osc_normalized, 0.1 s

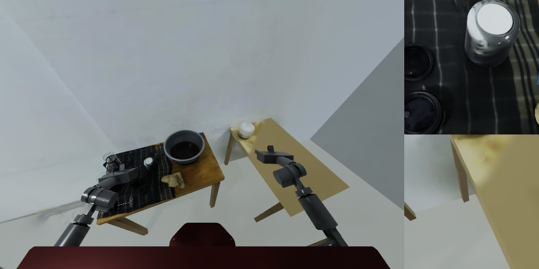R 525 -374 249, 75 -1 -66, -2 -100 -1, 74. L 436 417 195, 71 2 -70, 15 -98 13, 74. Base. Camera 61 1 897, 69 0 -73, 0 -100 0

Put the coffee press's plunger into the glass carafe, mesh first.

[0.000, 0.000, 0.000, 0.000, 0.000, 0.000, -1.00, -0.109, 0.102, -0.010, -0.126, 0.064, 0.111, -1.00, 0.000, 0.000, 0.000]
